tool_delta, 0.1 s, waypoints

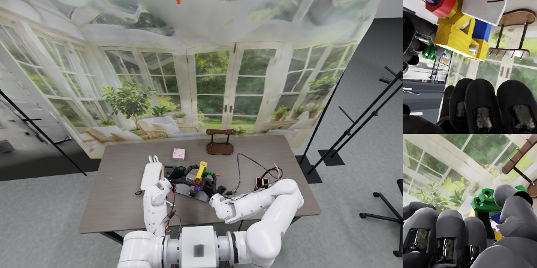R 45 994 522, 35 8 93, 94 0 -35, 21, tips -15 -134 206, -4 -157 196, -10 -118 108, 4 -116 106, 15 -113 97. L -55 972 496, 87 50 -6, 24 -30 92, 73, tips -47 115 200, -28 198 196, -8 128 111, 4 125 96, 20 119 86. Camera 1268, -1 76 65, 100 1 0

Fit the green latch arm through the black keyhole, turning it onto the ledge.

R494500495500525501479t499499500i500499500m500500500r500500500l500500500 L500500500501500500502t501501500i501499500m500500500
